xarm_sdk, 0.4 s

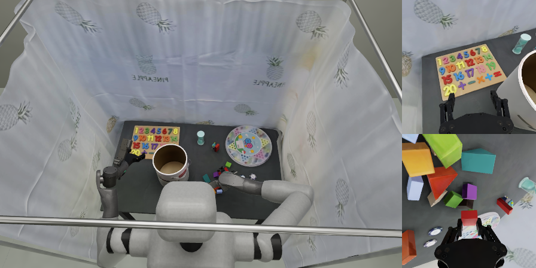R 436 -142 70, 55 0 -84, 68 58 45, 28. L 471 329 211, 79 -20 -58, -25 -97 -1, 72. Camera -121 -33 1366, 53 2 -85, 4 -100 0
right.set_servo_cartesian([436.3, -142.0, 70.5, 151.9, 18.4, 120.5])
right.set_gripper_position(328)
left.set_servo_cartesian([470.8, 329.1, 210.9, -179.0, -54.7, -15.2])
left.set_gripper_position(850)

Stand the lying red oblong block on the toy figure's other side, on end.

right.set_servo_cartesian([435.8, -123.2, 77.3, 146.3, 7.7, 106.2])
right.set_gripper_position(165)
